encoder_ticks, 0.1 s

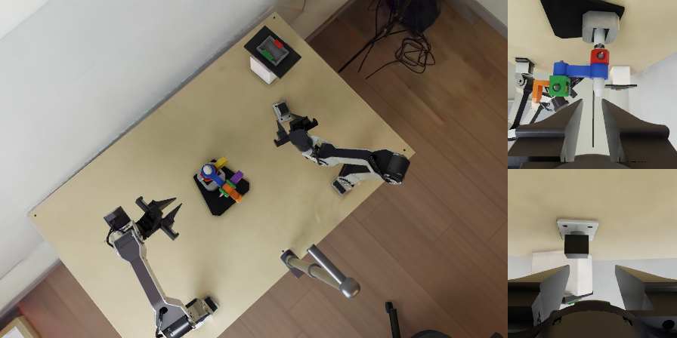R joints 23 72 15 23 29 19, 311 -316 67, 85 -18 -49, 21 98 0, 52. L joints -6 92 74 -54 58 68, 306 159 212, 6 -86 -51, 100 8 -1, 23. Camera 44 72 1495, 14 -13 -98, -66 -75 0
2307,2867,2215,2308,2377,2262,52,1976,3090,2892,1428,2705,2823,23

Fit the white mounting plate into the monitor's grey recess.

2303,2895,2208,2327,2396,2279,54,1976,3090,2892,1428,2705,2823,24
